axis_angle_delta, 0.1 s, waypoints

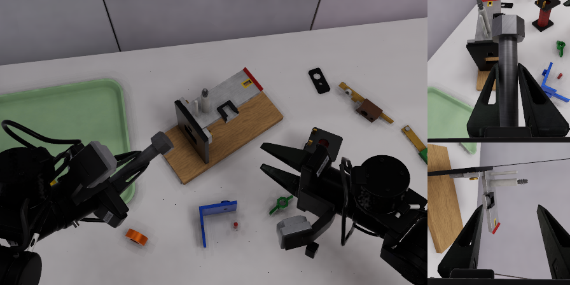R 307 -72 204, 62 76 -20, 27 3 96, 52. L 315 125 228, 50 -78 -38, -86 -48 -15, 18. Camera 71 47 912, 36 -5 -93, -14 -99 0

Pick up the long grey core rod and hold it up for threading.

right position: 0.1 2.9 1.1; rotation: -0.40 -0.88 0.26 9.7; gripper: 5.2
left position: 0.1 -0.1 0.7; rotation: -0.25 -0.96 0.09 1.4; gripper: 0.0
